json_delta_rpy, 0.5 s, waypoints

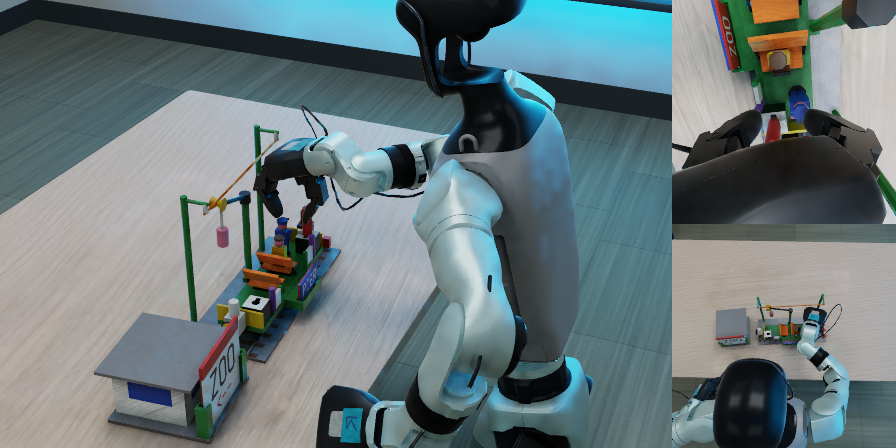R 339 -131 111, -1 0 -100, 100 -3 -1, 37, tips -12 58 127, -12 104 125, -47 42 56. L 60 185 59, -6 -82 -57, 100 -7 -1, 0, tips 8 77 122, 7 83 124, 46 40 54. Camera -291 1056 861, 37 -79 -50, -91 -42 0

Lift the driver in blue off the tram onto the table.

{"right": {"position": {"x": 17.1, "y": 1.2, "z": -25.8}, "rotation": {"roll": 0.3, "pitch": 0.6, "yaw": 0.3}, "grip": 0.37, "thumb": {"thumb_x": 0.1, "thumb_y": 0.3, "thumb_z": 0.0}, "index": {"index_x": 0.1, "index_y": -0.4, "index_z": -0.1}}, "left": {"position": {"x": 0.1, "y": -0.4, "z": 0.3}, "rotation": {"roll": -0.1, "pitch": 0.0, "yaw": -0.1}, "thumb": {"thumb_x": -0.2, "thumb_y": 0.8, "thumb_z": -0.3}, "index": {"index_x": 0.3, "index_y": 0.9, "index_z": 0.4}, "middle": {"middle_x": 0.0, "middle_y": 0.0, "middle_z": -0.1}}}
